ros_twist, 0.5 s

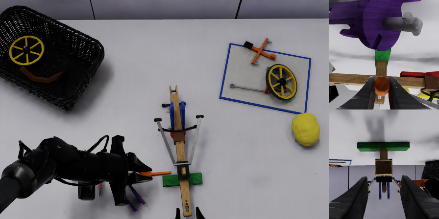R 165 -34 72, 86 9 -51, -10 99 1, 34. L 249 60 78, 4 -69 -72, 99 11 -5, 14. Camera 28 14 931, 40 0 -92, 1 -100 0

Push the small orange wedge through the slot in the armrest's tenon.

right_twist: {linear: {x: 0.049, y: 0.007, z: -0.024}, angular: {x: 0.00, y: 0.00, z: 0.00}}
right_gripper: {position: 0.034}
left_twist: {linear: {x: 0.000, y: 0.000, z: 0.000}, angular: {x: 0.00, y: 0.00, z: 0.00}}
left_gripper: {position: 0.000}
